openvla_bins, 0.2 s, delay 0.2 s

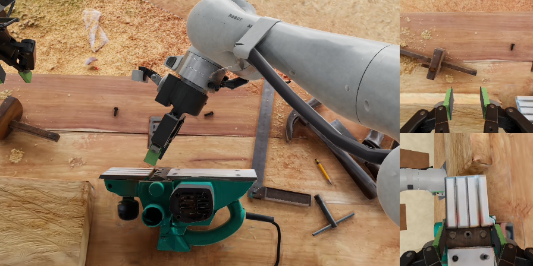R -94 49 811, -49 86 12, 8 -9 99, 72. L -352 -111 765, 0 41 91, 100 0 0, 44. Camera 865, 0 -41 -91

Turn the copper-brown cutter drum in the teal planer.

128 128 128 128 127 128 26 128 128 128 128 128 128 128
